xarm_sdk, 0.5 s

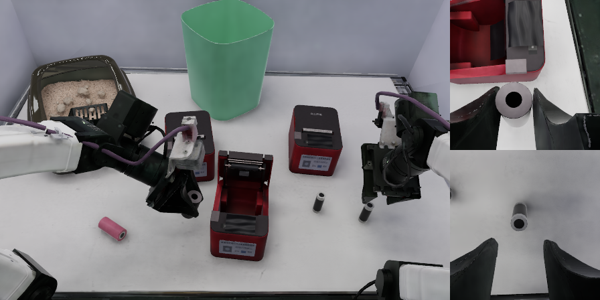R 215 -322 97, 45 -2 -89, -5 -100 0, 46. L 170 37 131, -13 -86 -50, -99 16 -1, 27. Camera -243 3 699, 69 -2 -72, -1 -100 2
right.set_servo_cartesian([215.0, -322.3, 96.8, 179.9, -27.0, -3.0])
right.set_gripper_position(424)
left.set_servo_cartesian([169.6, 37.2, 131.0, -178.8, -60.2, -100.0])
left.set_gripper_position(248)

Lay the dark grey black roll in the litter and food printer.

right.set_servo_cartesian([214.8, -322.3, 96.7, 179.8, -27.0, -2.9])
right.set_gripper_position(429)
left.set_servo_cartesian([202.2, -2.3, 145.9, -180.2, -38.7, -97.3])
left.set_gripper_position(0)
